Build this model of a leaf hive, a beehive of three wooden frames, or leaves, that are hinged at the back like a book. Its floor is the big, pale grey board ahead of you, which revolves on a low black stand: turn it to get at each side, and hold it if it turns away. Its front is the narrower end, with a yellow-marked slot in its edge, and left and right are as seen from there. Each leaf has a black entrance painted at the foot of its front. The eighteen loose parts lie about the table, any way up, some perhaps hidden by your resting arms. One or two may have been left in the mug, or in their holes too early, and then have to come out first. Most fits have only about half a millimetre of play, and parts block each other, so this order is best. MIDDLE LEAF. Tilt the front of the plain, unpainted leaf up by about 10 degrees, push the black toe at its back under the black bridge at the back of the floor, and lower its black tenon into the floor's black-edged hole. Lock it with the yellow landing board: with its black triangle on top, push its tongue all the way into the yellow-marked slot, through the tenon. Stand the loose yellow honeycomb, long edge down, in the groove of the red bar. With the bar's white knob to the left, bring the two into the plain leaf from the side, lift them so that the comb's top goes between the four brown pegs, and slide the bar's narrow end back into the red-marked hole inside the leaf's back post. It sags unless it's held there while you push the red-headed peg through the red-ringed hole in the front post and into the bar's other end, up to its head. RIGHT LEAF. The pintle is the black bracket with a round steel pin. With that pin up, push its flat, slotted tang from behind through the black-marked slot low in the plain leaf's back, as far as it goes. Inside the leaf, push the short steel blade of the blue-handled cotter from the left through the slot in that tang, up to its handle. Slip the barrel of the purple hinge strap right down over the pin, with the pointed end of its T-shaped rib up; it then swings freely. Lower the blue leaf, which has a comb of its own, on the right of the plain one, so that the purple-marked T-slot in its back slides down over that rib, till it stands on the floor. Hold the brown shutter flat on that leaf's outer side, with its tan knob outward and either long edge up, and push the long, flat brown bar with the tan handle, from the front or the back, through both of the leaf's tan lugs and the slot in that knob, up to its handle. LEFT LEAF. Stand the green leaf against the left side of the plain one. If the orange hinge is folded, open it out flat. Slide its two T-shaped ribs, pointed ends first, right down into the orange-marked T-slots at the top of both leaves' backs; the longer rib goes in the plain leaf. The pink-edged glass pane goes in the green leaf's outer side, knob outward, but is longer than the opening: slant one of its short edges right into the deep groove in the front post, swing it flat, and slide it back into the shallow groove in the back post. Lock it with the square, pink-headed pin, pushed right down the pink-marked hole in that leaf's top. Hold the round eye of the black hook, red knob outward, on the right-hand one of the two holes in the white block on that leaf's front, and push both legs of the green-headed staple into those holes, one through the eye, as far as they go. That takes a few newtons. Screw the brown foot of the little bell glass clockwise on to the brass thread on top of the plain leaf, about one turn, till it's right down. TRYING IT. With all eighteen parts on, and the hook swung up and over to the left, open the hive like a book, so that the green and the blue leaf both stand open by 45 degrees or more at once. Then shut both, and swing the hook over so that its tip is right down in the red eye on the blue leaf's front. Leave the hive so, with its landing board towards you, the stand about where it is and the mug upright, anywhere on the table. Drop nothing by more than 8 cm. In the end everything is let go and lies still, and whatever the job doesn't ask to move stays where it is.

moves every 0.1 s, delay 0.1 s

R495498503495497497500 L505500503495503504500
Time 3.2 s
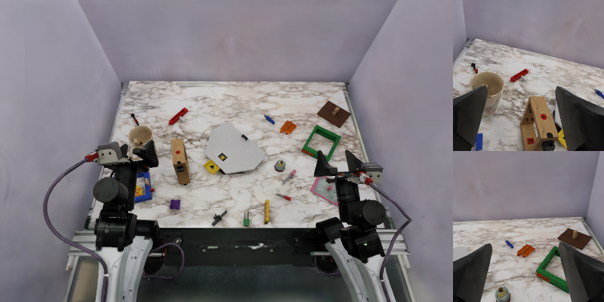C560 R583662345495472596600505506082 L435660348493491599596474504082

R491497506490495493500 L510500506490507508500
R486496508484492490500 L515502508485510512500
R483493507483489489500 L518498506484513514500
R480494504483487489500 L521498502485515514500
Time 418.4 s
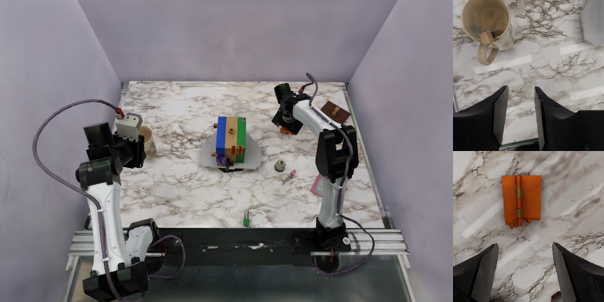C560 R568725407529587540581500442066 L431681350513566574598502482031

hold
R500502501
R501504503
R501506505
R501507506
R500509508501500500500
R500508510
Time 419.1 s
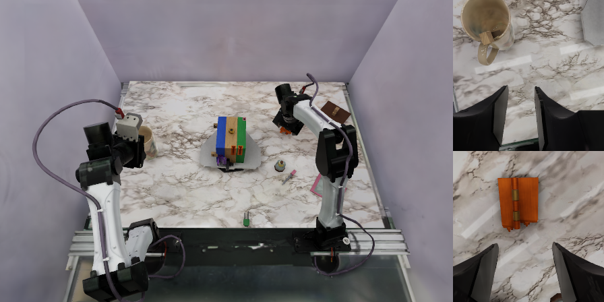C560 R569727407530587538580498441066 L431681350513566574598502482031

R499506513
R500504513503499501500
R500504513503499501500
R500503514504499501500
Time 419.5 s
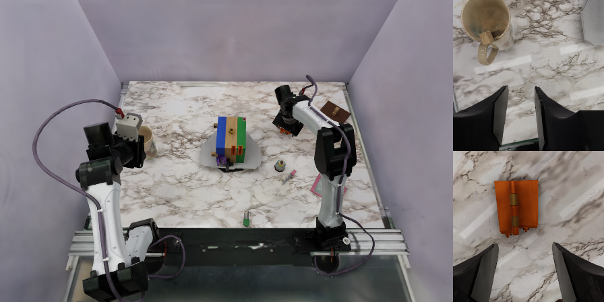C560 R570730408531587538580498440066 L431681350513566574598502482031

R499504514504499501500
R498503512503499501500
R499504512503498501500
R499504512503498501500
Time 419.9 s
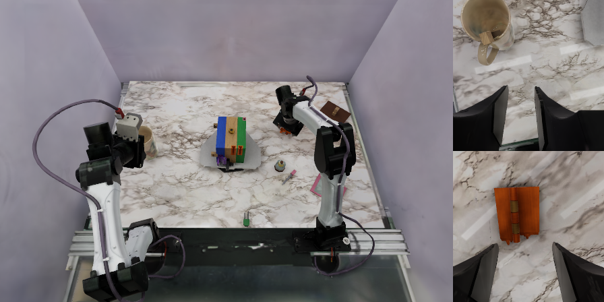C560 R570732410531587538579498439066 L431681350513566574598502482031

R500504513503498501500
R500506512503498500500
R499507512502498500500
R498506511502497501500
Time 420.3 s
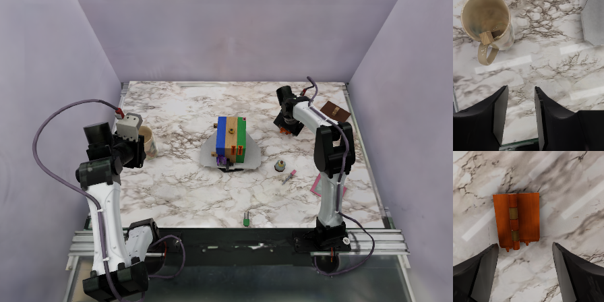C560 R571733411531587538579499439066 L431681350513566574598502482031

R499506511502497501500
R500505512503497501500
R499504512503498501500
R498503510503497501500
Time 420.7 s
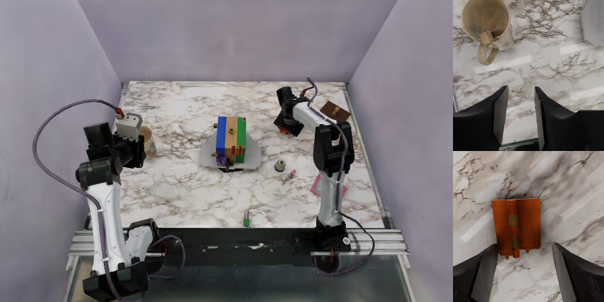C560 R572735412531587539579499439066 L431681350513566574598502482031

R496502508502497501500
R496500507502497501500
R496500506502497501500
R496500506502497501500
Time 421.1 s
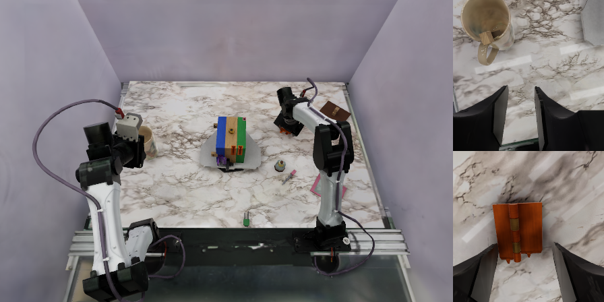C560 R572736413531587539579499439066 L431681350513566574598502482031

R496500505
R497501503
R497502501
R498502500
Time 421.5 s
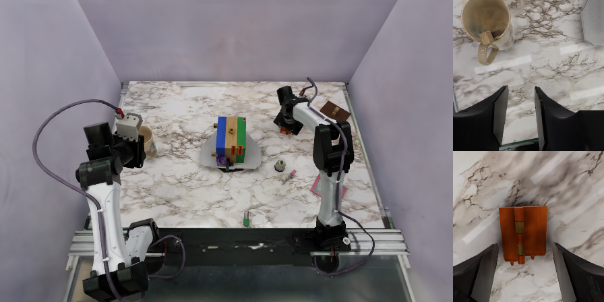C560 R572735415530586542581500441066 L431681350513566574598502482031

R498502499
R499502498
hold
hold
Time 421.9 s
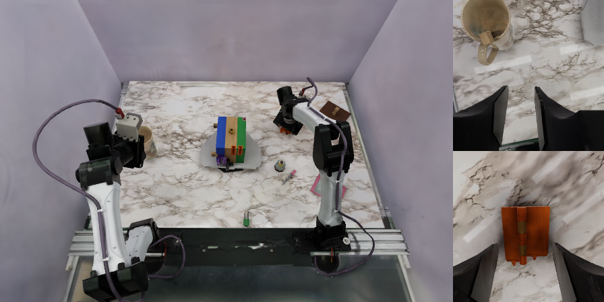C560 R571736415529586542581501441066 L431681350513566574598502482031

hold
R500501499499501500460
R500500499499501500460
R500500499499501500460
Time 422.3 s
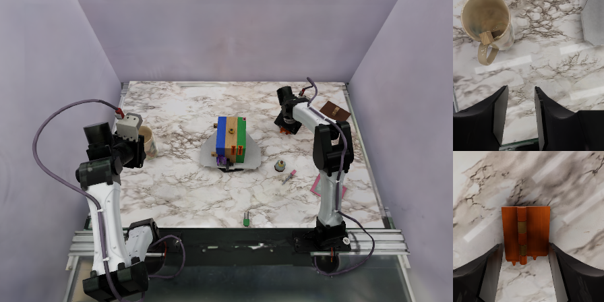C560 R571736415529586542581501441051 L431681350513566574598502482031

R500500499499501500460
R500500499499501500460
R500500499499500500460
hold
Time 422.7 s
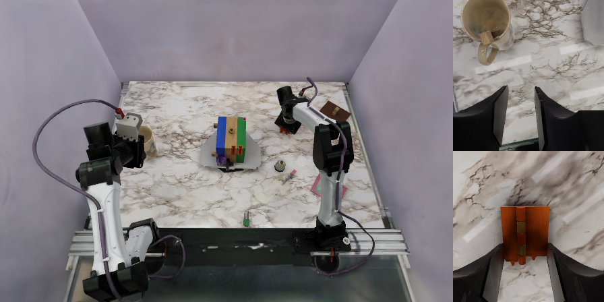C560 R571736415529586541581500441051 L431681350513566574598502482031

hold
hold
hold
R500492499 L510498503497495494535
R501484498 L520495507493491489535
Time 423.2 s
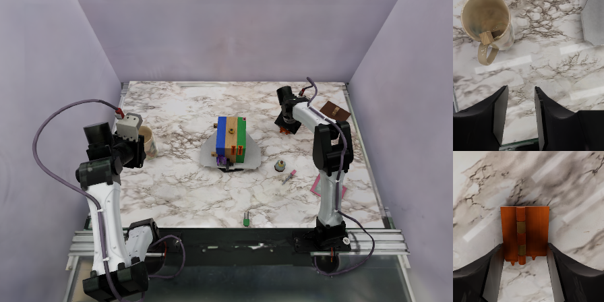C560 R571736415530586541581500441051 L431681350513566574598501482040

R497474501503498499490 L529493510490486485525
R494466505506495499490 L532493511488482484500
R487461510513489498490 L532496510486477483500
R482455514518484497490 L531498509485474484500
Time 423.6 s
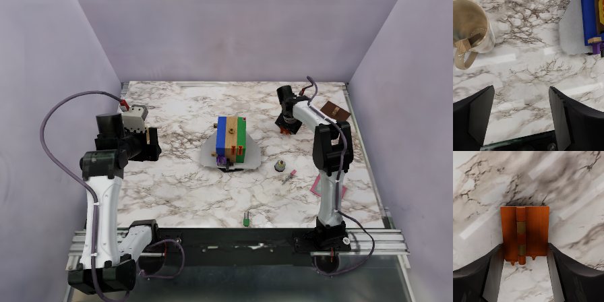C560 R572735413530587538582498442051 L443677354518570569598485490065

R476448517523481496490 L533496509487472484500
R474444518526479495490 L534493509488471485500
R481451519524484496490 L522497507491476490500
R484453517524486495490 L522497507492476491500
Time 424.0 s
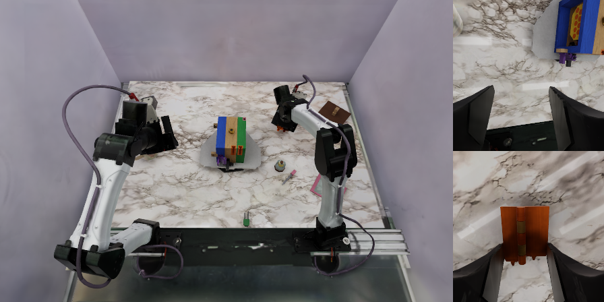C560 R564727414523581554591502458051 L457674356519575564594468509065

R486454516524486495490 L525497506493475492500
R488456514522488495490 L524497506494479493500
R485450513524488495490 L528496506496478493500
R484445514526488495490 L527497506496476493500
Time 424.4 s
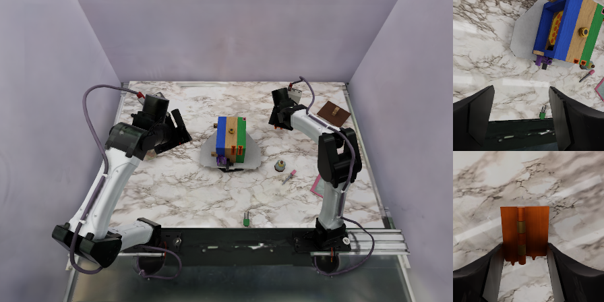C560 R561723415518574565595503470051 L467672358517577562588460525065

R486447511525489495490 L527496505497478494500
R486445508526489495490 L531495505498478493500
R487443508527489495490 L529495505499476493500
R488444506526490495490 L528495503500477493500
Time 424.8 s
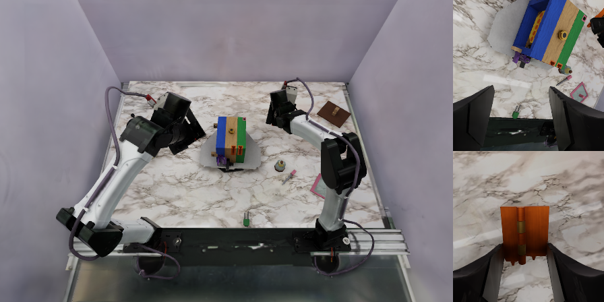C560 R557717415513564576598502482051 L479670358515577562579453539065

R486438504529490495490 L517498504500482496500
R485432501531489494490 L502501505501486500500
R482430495533488493490 L492503506501489503500
R479427492535487493490 L491503505501492504500
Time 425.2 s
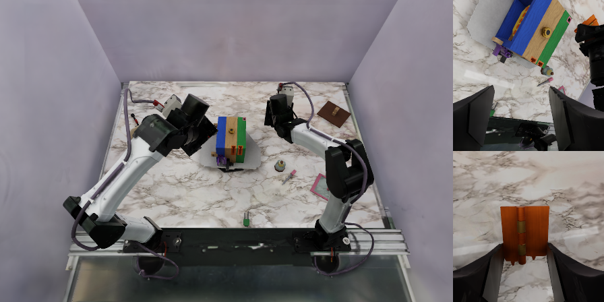C560 R552710413506551586600497494051 L485668358513577563571448548065

R478425489536487494490 L492503504501495504500
R479425486536488494490 L493503504501496505500
R483424482537489494490 L494503503501497504500
R485423478537490495490 L496503502501498504500
